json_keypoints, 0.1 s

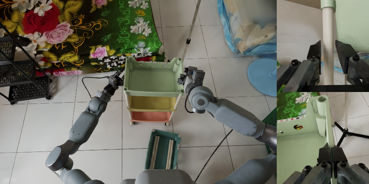R 602 -166 622, 74 7 -66, -5 -99 -16, 3. L 698 128 559, 72 -63 31, -66 -75 0, 23. Camera 79 52 1532, 42 1 -91, -1 -100 -2
{"right": {"points": [512.5, -174.6, 701.6, 602.3, -154.5, 623.7, 601.2, -177.2, 620.1]}, "left": {"points": [611.7, 203.0, 521.9, 683.5, 111.8, 559.0, 711.6, 143.8, 559.0]}}

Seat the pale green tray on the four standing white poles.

{"right": {"points": [512.8, -173.8, 703.1, 602.9, -155.0, 625.5, 602.0, -174.7, 622.2]}, "left": {"points": [611.8, 203.5, 522.1, 681.5, 109.6, 558.9, 714.0, 146.8, 559.0]}}
